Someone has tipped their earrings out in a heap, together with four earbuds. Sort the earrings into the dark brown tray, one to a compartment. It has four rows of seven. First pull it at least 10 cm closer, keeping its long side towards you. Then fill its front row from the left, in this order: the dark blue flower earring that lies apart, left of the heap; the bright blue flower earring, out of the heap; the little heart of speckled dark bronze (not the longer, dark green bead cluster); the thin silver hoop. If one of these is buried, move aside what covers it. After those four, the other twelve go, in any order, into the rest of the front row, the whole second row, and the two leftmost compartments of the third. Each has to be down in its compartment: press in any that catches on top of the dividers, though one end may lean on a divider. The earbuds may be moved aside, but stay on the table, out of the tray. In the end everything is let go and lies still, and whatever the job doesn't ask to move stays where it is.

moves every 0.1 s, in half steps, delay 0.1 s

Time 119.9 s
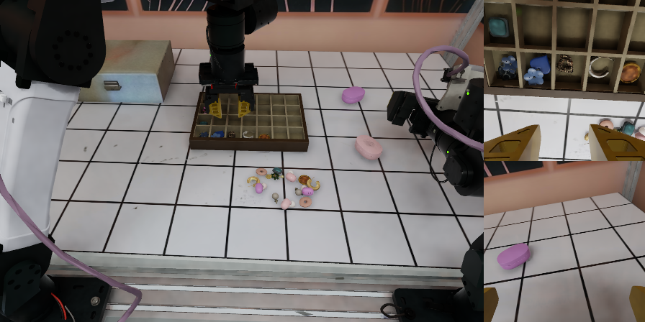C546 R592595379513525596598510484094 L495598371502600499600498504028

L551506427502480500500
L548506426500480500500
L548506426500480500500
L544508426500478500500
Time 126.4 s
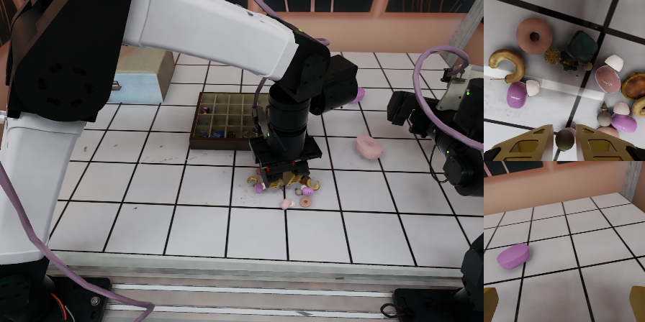C546 R592595379513525596598510484094 L517611342504600501598496521011

L476436549504534504500
L480448551502544506500
L486458537502536506500
L484472549502540506500
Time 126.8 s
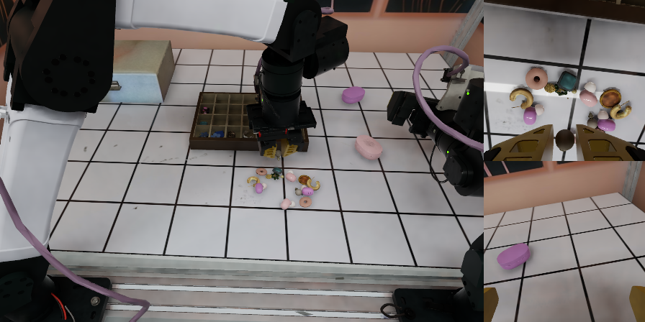C546 R592595379513525596598510484094 L516602352507600504600493507011

L481484553500544510500
L486486541500536508500
L488486551502540506500
L487484555502546506500
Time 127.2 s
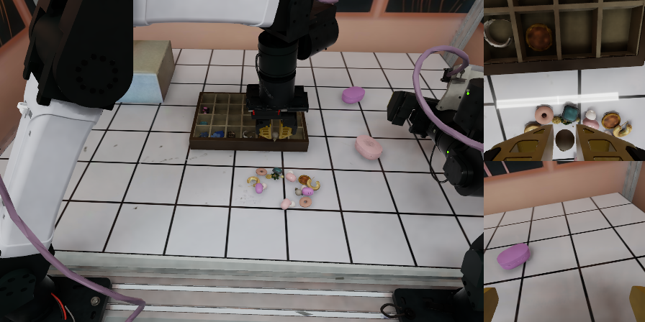C546 R592595379513525596598510484094 L514602363506600506599495489011

L494482542500538504500
L490484551500540504500
L487484553500544506500
L494484538500536504500
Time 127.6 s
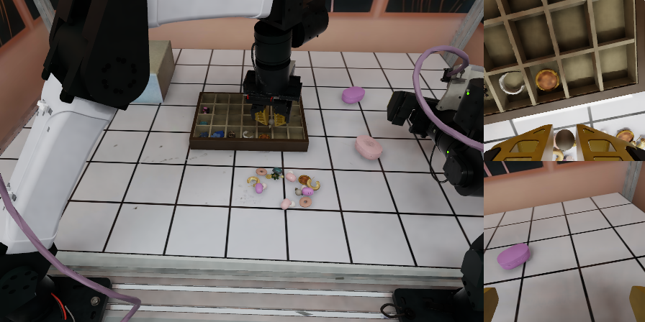C546 R592595379513525596598510484094 L514601372507599507596495473011

L490486541500538504500
L488488537498538506500
L494488538498536504500
L489502527498534504500
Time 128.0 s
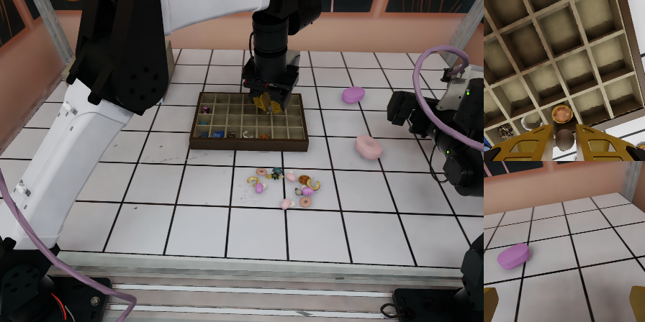C546 R592595379513525596598510484094 L515601385509599510589497455011

L486512507494532504500
L492514498494530504500
L498516496494526502500
L502518498496522502500
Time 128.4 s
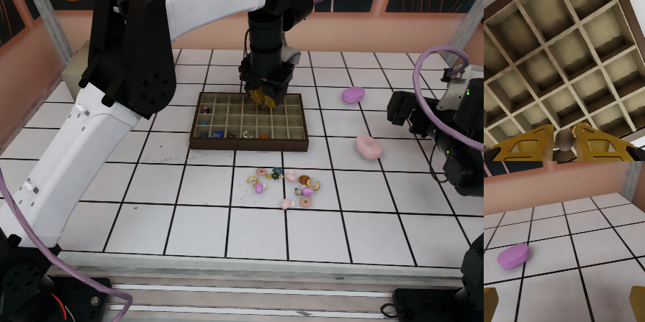C546 R592595379513525596598510484094 L513603388508599510584499445011

L504510500496516500500
L506508498498510498500
L506508498498506496500
L506508496498504496500
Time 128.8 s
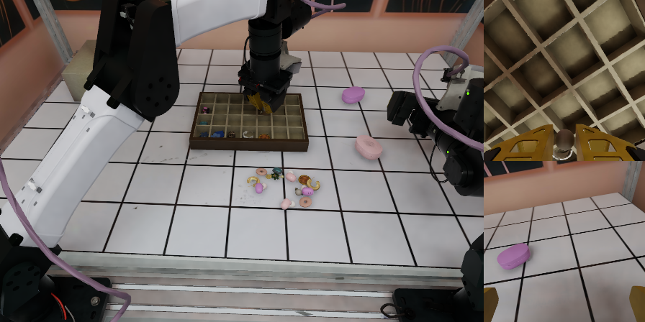C546 R592595379513525596598510484094 L511607388505600507579500439011

L508502498500502494500
L512490499502502492500
L512484501502502492500
L514476501504502492500
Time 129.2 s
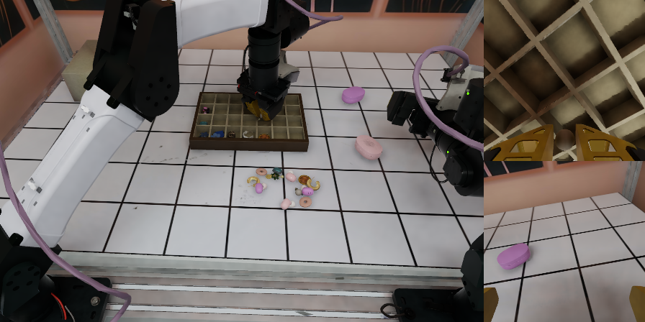C546 R592595379513525596598510484094 L511611387504600506579500439011

L514474501504502492500
L514474501504500492500
L512476499502500492500
L512476499502500492500
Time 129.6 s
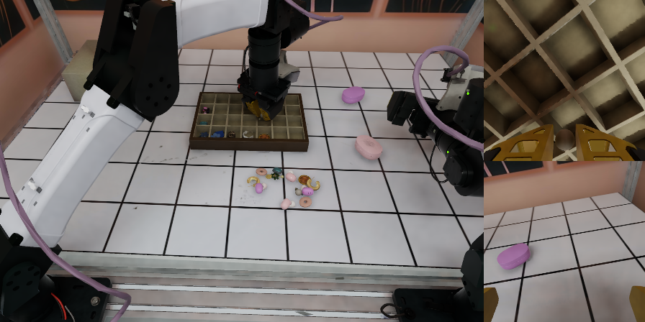C546 R592595379513525596598510484094 L511611387504600506579500438011

L510476500502500492500
L510476500504500494500
L508476502504500496500
L506480502
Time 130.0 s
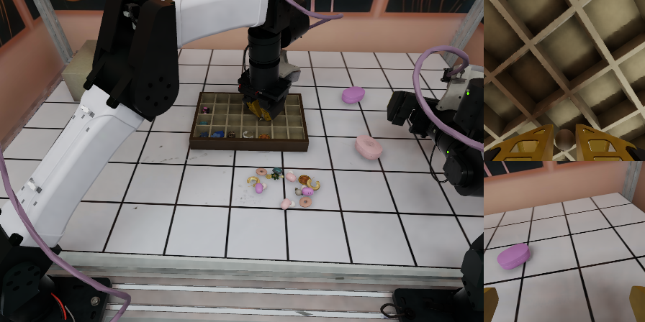C546 R592595379513525596598510484094 L512610387506600506579499438011

L504486502
L500494498
hold
L498500496
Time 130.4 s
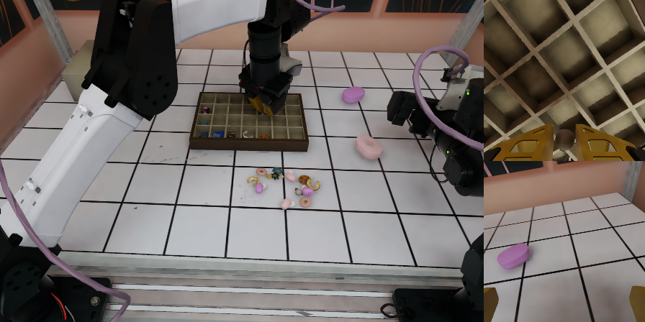C546 R592595379513525596598510484094 L513608388508599508579498438011

L498502498
L498502498
L496502498
L496504496
L496504496
